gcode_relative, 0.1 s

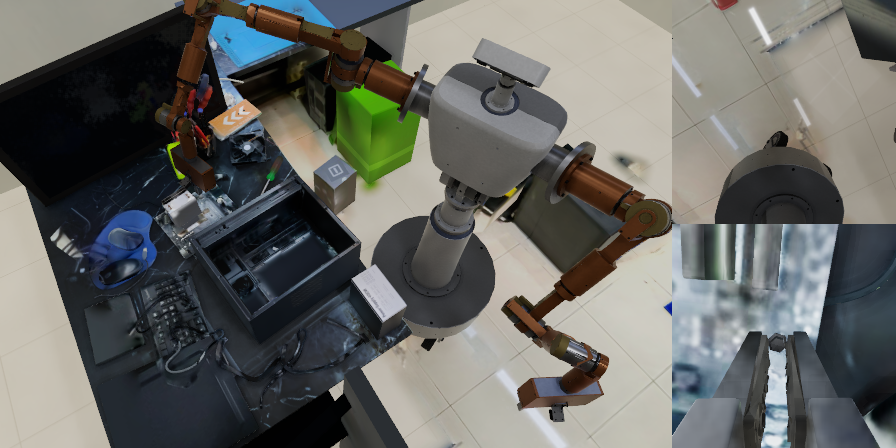R 512 -730 24, 14 -1 -99, -6 -100 0, 5. L 481 463 88, 13 1 -99, 65 -76 7, 84. Base. Camera 937 177 1285, -41 -31 -86, -60 80 0

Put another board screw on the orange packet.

T1 G91 G1 X0.2 Y-0.9 Z-0.4 A0.1 B0.0 C7.7 S1.4
T2 G91 G1 X0.0 Y0.0 Z0.0 A0.0 B0.0 C0.0 S83.8
M100 (base) 0.0 0.0 -0.1
